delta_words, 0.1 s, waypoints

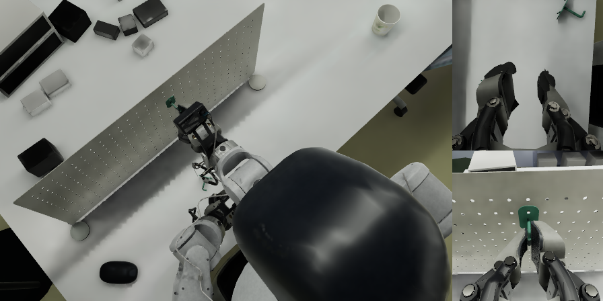R -110 916 374, -66 15 73, 74 0 67, 3. L 18 1143 210, 36 69 63, 70 25 -67, 24. Camera 1248, 0 96 29, 100 0 0

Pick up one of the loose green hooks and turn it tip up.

R right 4 down 1 away 5 tipaway 0 close 3 L right 16 up 4 away 4 ccw 1 open 1
